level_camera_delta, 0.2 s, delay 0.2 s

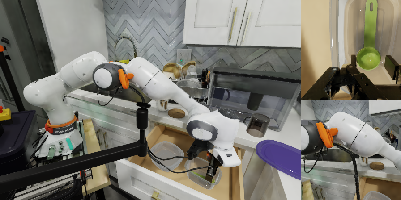R 276 597 435, -1 100 0, 60 0 80, 51. Camera 664, 0 42 91, 100 0 0

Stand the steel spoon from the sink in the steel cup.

R500489500500500499501
